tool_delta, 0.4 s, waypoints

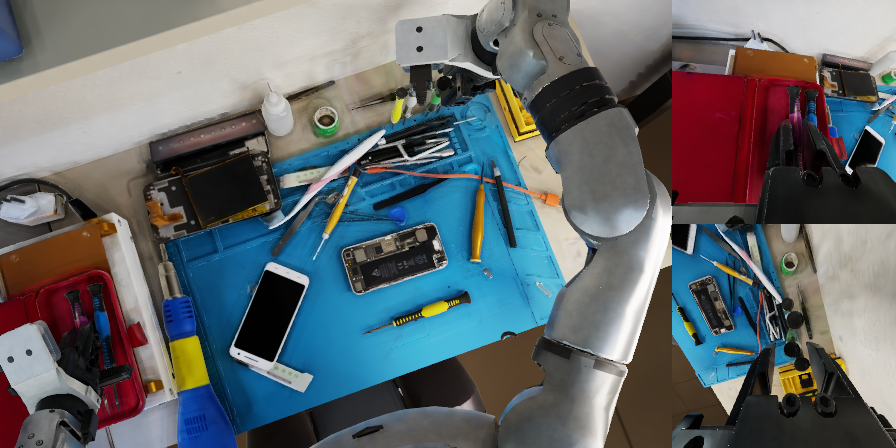R 120 728 282, -26 97 -1, -2 1 100, 35. L -273 764 17, -10 70 71, 94 -17 30, 11. Camera 867, 0 99 17, 100 0 0

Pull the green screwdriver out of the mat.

R502500502500500500468 L500500501500500500515
